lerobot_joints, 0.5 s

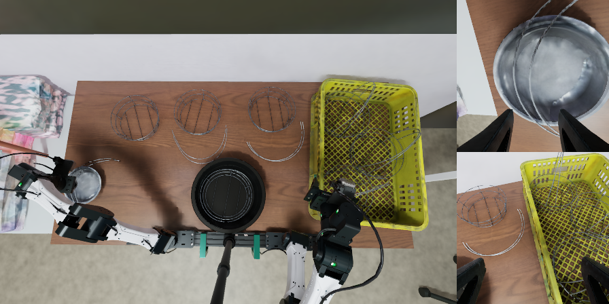R joints -17 42 66 -59 -1 -1, 214 -316 340, 79 -24 -57, -29 -96 0, 90. L joints 61 127 114 -66 0 68, 225 672 119, 8 17 -98, -11 -98 -18, 42. Camera 149 -1 1102, 22 1 -98, 2 -100 -1
{"right_j1.pos": -17.5, "right_j2.pos": 42.4, "right_j3.pos": 66.3, "right_j4.pos": -58.8, "right_j5.pos": -1.4, "right_j6.pos": -0.5, "right_grip.pos": 99, "left_j1.pos": 61.1, "left_j2.pos": 127.2, "left_j3.pos": 113.6, "left_j4.pos": -66.0, "left_j5.pos": -0.1, "left_j6.pos": 68.4, "left_grip.pos": 46}

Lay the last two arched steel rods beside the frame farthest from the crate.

{"right_j1.pos": -17.5, "right_j2.pos": 42.4, "right_j3.pos": 66.3, "right_j4.pos": -58.8, "right_j5.pos": -1.4, "right_j6.pos": -0.5, "right_grip.pos": 100, "left_j1.pos": 61.5, "left_j2.pos": 126.4, "left_j3.pos": 114.8, "left_j4.pos": -64.5, "left_j5.pos": -0.3, "left_j6.pos": 70.0, "left_grip.pos": 47}
